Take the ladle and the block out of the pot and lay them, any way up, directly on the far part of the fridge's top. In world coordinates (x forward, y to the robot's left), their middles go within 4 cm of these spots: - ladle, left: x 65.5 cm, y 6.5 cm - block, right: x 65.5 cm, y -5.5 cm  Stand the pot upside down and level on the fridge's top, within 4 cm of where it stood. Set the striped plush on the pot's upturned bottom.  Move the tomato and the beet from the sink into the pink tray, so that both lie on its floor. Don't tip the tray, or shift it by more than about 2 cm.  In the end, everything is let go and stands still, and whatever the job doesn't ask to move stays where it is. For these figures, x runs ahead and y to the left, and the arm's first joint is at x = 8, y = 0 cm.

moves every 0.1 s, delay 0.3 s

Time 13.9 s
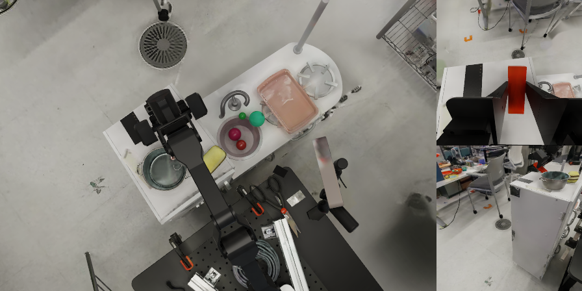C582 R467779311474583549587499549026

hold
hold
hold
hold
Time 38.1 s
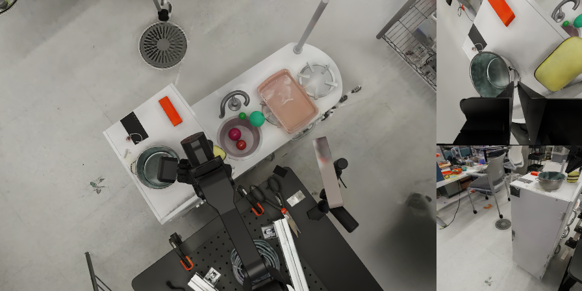C582 R480774268461590519591541492008

R503498498502501500500
R503498498
R503498498502501500500
R503499498502501500500
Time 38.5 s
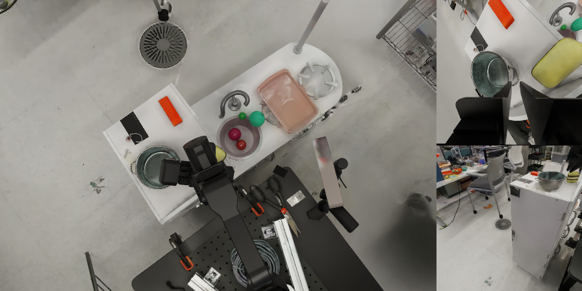C582 R482773267461589522591542494014

R504499498503501499500
R503498499
R503499499502501500506
R503499499502502500506
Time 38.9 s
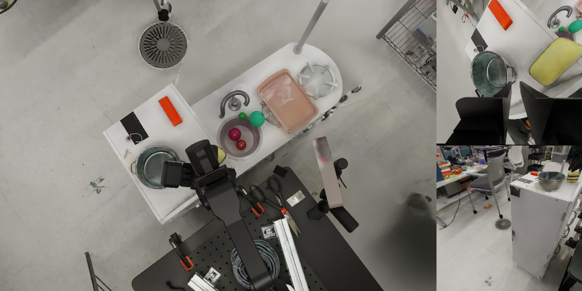C582 R483772266461589525591542494014

R503500498502502500500
R502500498
hold
hold
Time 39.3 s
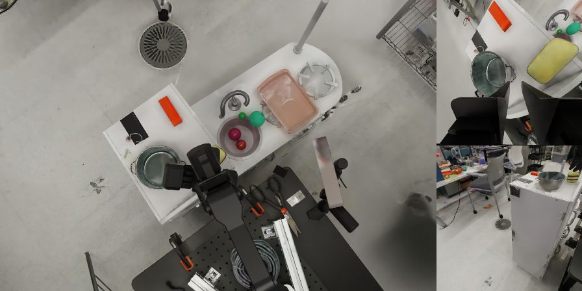C582 R484772266462588528591542493020

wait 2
R499504502501499500500
R497508504
R495512505
R494513505500498500500
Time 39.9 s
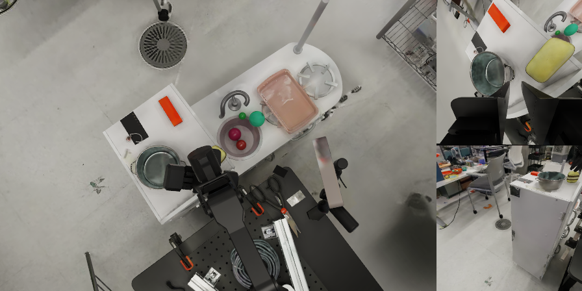C582 R484772266462588529591541493020

R494514505
R495512505
R495511504
R496510503
